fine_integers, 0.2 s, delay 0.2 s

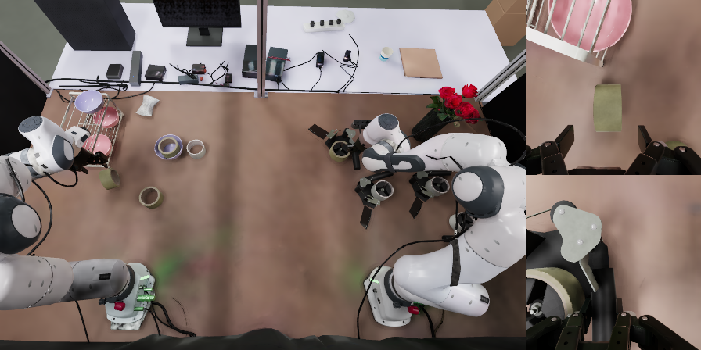R 599 -458 52, 16 -3 -99, 1 -100 3, 32. L 441 708 158, 2 0 -100, 34 -94 0, 78. Camera 3 3 1182, 38 -1 -92, 1 -100 1
59876,-45800,5243,31051,133,2543,3224,44090,70773,15766,30936,5442,245,7782

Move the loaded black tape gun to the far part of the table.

68157,-57760,5863,31382,180,2744,50,44210,71259,13802,30987,5615,32,7762
